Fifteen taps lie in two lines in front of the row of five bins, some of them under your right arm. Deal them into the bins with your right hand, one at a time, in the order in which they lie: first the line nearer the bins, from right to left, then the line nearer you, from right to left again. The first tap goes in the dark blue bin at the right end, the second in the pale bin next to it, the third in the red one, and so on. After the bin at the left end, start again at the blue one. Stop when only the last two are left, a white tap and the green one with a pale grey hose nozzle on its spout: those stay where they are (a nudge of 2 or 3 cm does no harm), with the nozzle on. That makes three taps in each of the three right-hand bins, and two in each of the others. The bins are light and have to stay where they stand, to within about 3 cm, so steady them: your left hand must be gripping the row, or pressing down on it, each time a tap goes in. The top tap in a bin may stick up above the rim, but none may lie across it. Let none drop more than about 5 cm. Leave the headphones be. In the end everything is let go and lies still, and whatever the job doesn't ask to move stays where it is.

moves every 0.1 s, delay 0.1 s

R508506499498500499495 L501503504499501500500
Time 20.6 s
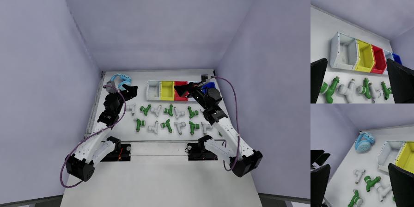C559 R537650370444495583567555549095 L461664378521503598576437486096

R516512499497501497495 L503505509498501501500
R526520497494501495483 L505509517496502501489
R532524495492501493486 L506510522495504501489
R533527493490500491476 L508507525494506501482
R532531492489499490485 L509498526496507499489
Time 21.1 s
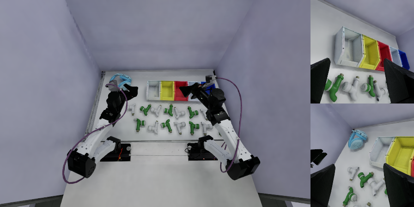C559 R546655371448501585572555543076 L462673383521513597578438492085

R530534491487498489477 L512487525498508498482
R529533490487497489486 L512486524498508499488
R529531489487497488486 L512491525496509499482
R528527489487496488494 L512497525494509500489
R528522489487496487500 L511500525493509501484
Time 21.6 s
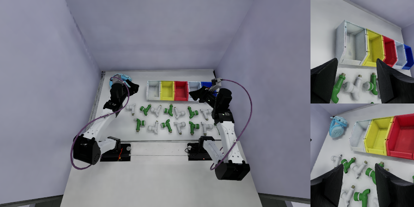C559 R562668369454522586579553529049 L465678393527524593578438493059

R529521490487496487500 L511501524492510502491
R530522490487497486500 L511501523492510502489
R530524489487497486500 L510501523492510502495
R530524489487497486500 L510503523491511502500
R531522489487497486500 L510505523491511503500
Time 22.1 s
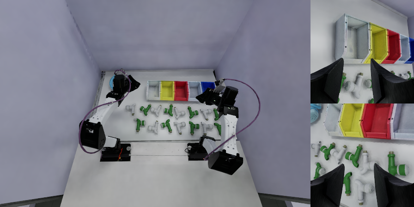C559 R575680368461545580587547516047 L468684402534538586579439496043

R532521490487497486500 L509506523491511503500
R533521491487498486500 L509507522490511503500
R535523491486499485500 L509507521490511503500
R537523491486500484500 L508508521490511503500
R539523492486500484500 L508509520490511502500
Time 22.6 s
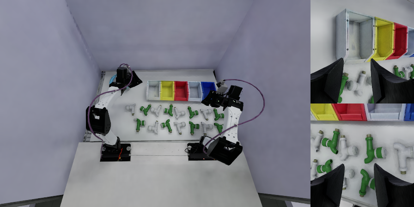C559 R588690365469565570593537508047 L471690412541552575581441497043

R540522493487501484500 L508510519489510502500
R541522493487501484500 L507511519489510502500
R541522494487501484500 L507512518490510502500
R542522494488501485500 L506513517490510502500
R543522495488501485500 L506514517490510502500
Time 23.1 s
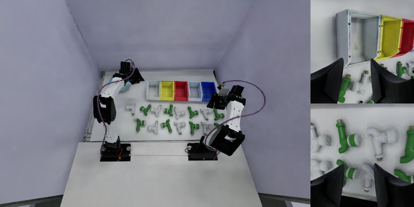C559 R601702363481580556597523500047 L475697421545563563582443498043

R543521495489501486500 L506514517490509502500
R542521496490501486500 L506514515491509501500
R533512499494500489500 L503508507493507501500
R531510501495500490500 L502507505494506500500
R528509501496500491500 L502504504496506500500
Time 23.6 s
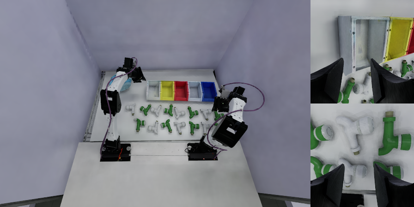C559 R613712360491590543599512495047 L477706428547572551584446499043

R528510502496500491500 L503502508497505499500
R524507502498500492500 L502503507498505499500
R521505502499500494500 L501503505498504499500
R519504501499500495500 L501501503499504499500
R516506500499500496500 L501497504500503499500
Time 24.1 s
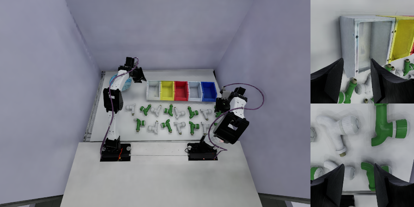C559 R620716360497592539600505494047 L478710431548575546585447499043

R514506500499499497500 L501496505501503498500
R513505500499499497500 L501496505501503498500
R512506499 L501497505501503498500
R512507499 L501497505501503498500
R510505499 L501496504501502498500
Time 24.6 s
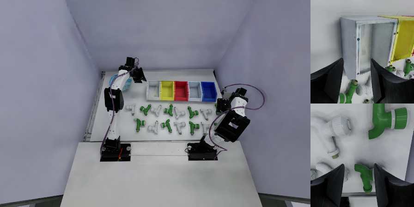C559 R623719360499592538600503494047 L478711432548575545585447499043

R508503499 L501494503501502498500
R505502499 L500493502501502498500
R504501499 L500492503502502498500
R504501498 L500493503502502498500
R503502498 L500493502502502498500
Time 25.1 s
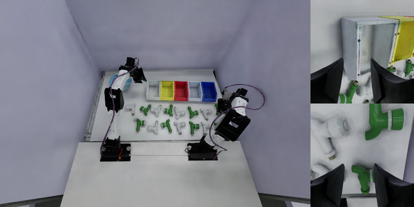C559 R625719360500592539600502495047 L478712432548576545585447499043

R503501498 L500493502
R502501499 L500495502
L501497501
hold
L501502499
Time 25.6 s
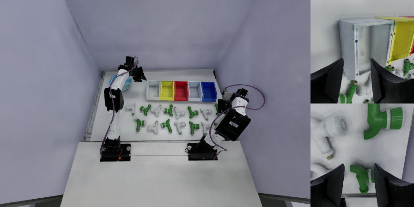C559 R625720359500593538600502495047 L478710433550574546584445497043

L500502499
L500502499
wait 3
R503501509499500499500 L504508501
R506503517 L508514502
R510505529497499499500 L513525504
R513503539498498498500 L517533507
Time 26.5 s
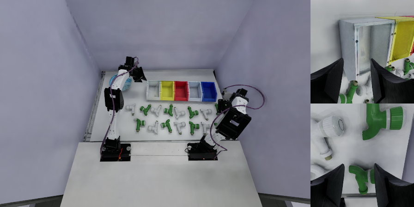C559 R626722360499594535600502495047 L478711433550574545584445497043

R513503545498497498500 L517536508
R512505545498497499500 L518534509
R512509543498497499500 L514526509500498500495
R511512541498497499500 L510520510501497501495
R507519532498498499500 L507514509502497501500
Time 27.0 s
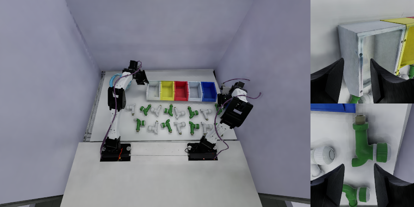C559 R633727376499595531600501501047 L483722435551575542583445496040

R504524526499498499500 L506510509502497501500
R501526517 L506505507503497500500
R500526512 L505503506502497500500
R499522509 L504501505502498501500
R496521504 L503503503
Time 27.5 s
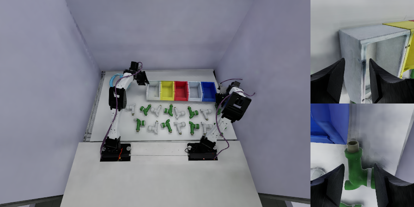C559 R635737382498596528600501503047 L484725436551574543583445497039

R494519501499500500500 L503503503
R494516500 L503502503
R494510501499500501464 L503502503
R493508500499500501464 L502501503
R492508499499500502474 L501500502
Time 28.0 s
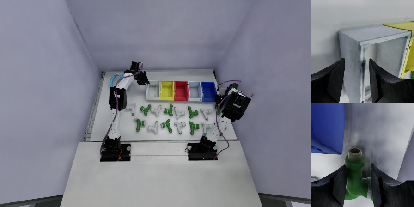C559 R636741383500596529600499503030 L485725436550575544584446497039

R490508498498500503488
R490508498498500503488
R490508498498500503488
R490498498498500503490
R490488498498500503490
R490473499498500503490
R490459500498500503490
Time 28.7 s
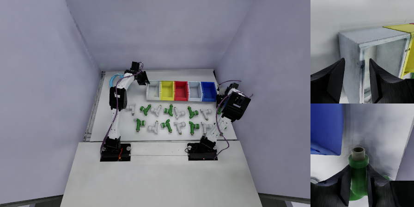C559 R636741383500596529600499503023 L485725437549575545584446497039

R493458502
R496449510503502501490
R494444514504503502490
R489440522504503502490
R485439528505504503490
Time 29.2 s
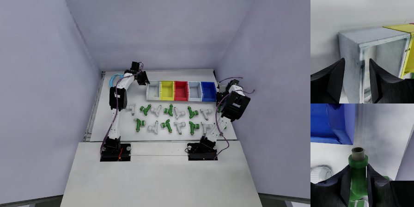C559 R633733384497597525600503502023 L485725437549575545584446497039

R480447531504504504490
R477459529502505506490
R475470528500506508490
R475475529499506508490
R474476531500507508490
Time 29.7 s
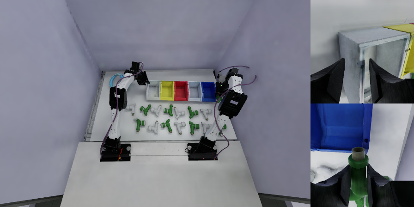C559 R627719398495596529600505499023 L485725437549575545584446497039

R475476533501507507490
R481479521501505505490
R482482518501505505490
R484484515501505504490
R485484518502504504490
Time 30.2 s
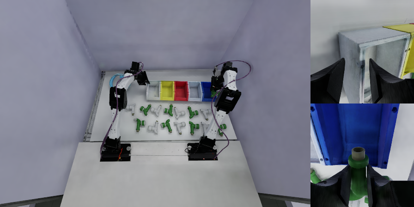C559 R619717410491595529599511494023 L485725437549575545584446497039

R489485515502503503490
R489486512502502503490
R491486510502502502490
R492486509503502502490
R492486509503502502490
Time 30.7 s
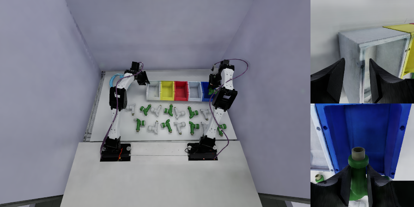C559 R616718416490595528599513491024 L485725437549575545584446497039

R493486508503502502490
R493485510503501502490
R493485509503501501490
R494485507503501501490
R495485503
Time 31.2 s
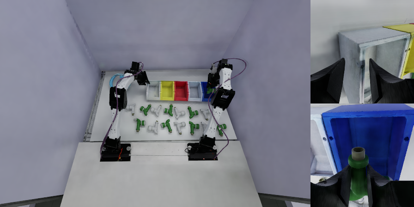C559 R614719419489595529599514490024 L485725437549575545584446497039

R497484502503501501490
R499483502503501501490
R499482502504501501490
R499483502504500501490
R499483501503500500490
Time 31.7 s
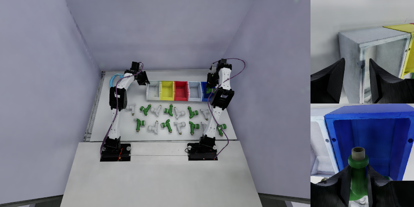C559 R614719419489595528598515490024 L485725437549575545584446497039

R499483501503500500490
R500485501503500500490
R500492500
R500497498
R500497499
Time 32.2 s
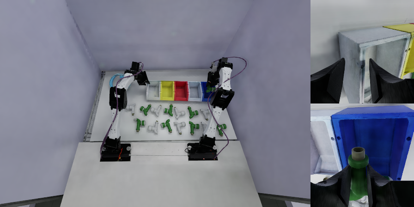C559 R613716420488595530598515490024 L485726437549575545584446497039

R500497499
R500497499
R500497500
R500497500
R500497500
R500497500
R500497500
R500497500
R500497499
R500497500 L500500500500500500467
L500500500500500500467
L499500500500499500479
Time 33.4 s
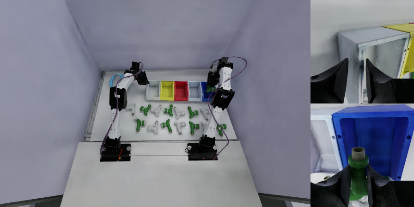C559 R613715420488594531598515490024 L485725437550574545584445497025

L498502501500499501485
L498502500500499501485
L498502500500499501485
R503509502502500499490 L498502500
R506515504504499498490 L498502500
R505528504504500498490 L499502500
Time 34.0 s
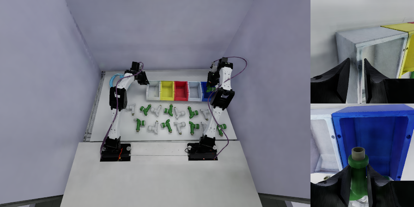C559 R613716419488595530598516490024 L486725437550574545584445497022

R506534510506499498490 L499502500
R506538512506500498490 L499502500
R506541512506500498490 L498502500
R506536510505500498490 L499502500
R505530509505499498490
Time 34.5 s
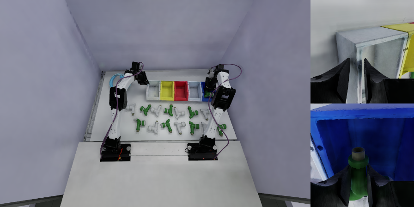C559 R612732417487595528598516490024 L486725437550574545584445497022

R505520508505499498490
R504517506503499499490
R504511504502500499514
R504508504502500499512
R503508502501500499510
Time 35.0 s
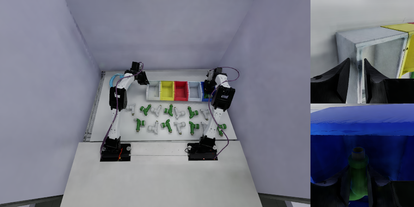C559 R613737418488595530598515490029 L486725437550574545584445497022

R500508501
R500507501
R500507501
R500496501
R500484500
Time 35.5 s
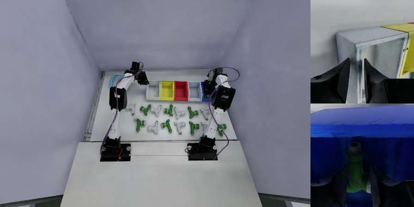C559 R614738418489594531598515490034 L486725437550574545584445497022

R500469500
R500455500
R500450501
R499455496
R497461489497499501500
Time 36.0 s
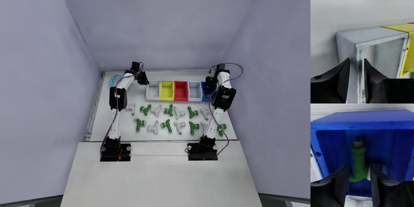C559 R615727420490594534598515490034 L486725437550574545584445497022

R495471477496499501500
R494476468496498500500
R492484457497496499500
R492488452498493497500
R494493454500491496500
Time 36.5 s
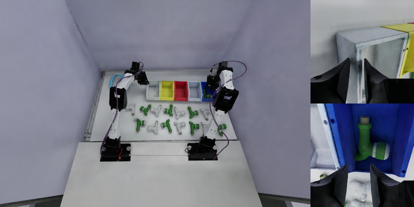C559 R611718410488595530598515491034 L486725437550574545584445497022

R498496459502490494500
R500501462502489493505
R502504461502489493505
R503505461501489492507
R504506461501489491500
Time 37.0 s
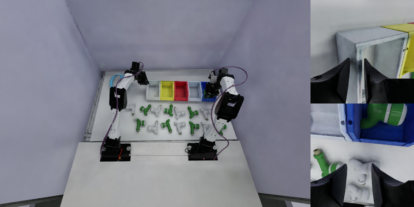C559 R606717391488595528599512501039 L486725437550574545584445497022

R505507460501489491506
R505509460501489491500
R505511459500490492500
R506512462500491492500
R507510474499494494500
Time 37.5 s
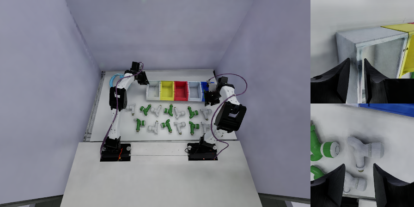C559 R604719374490595528599506513045 L486725437550574545584445497022

R507511479499496495500
R507512483499497496500
R506515480498498496500
R506513481498498497500
R507509489499498497500
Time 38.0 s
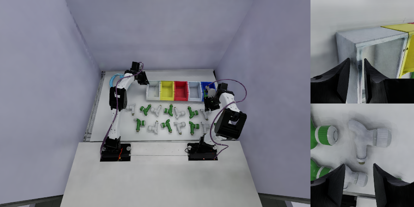C559 R603722364491595528598504517045 L486725437550574545584445497022

R507510493499499497500
R507511495498499497500
R506513495498499498500
R506513495498499498500
R506513495498499498500
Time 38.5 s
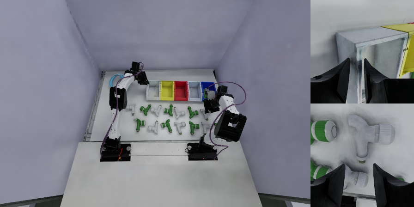C559 R603724362492595529598503518045 L486725437550574545584445497022

R506512495
R506509496
R506506497
R506504498
R506504498
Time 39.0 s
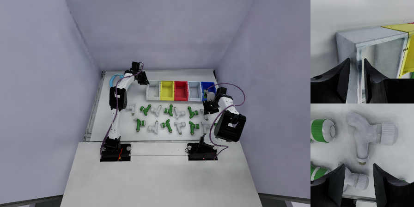C559 R603727361492595529598503519045 L486725437550574545584445497022

R506504497
R506504497498500498500
R505504497
R504504497
R502504498
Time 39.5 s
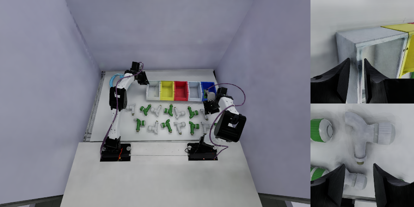C559 R604727361493595529598501519045 L486725437550574545584445497022

R501503499
R500503499
R500502500
R499502500
hold
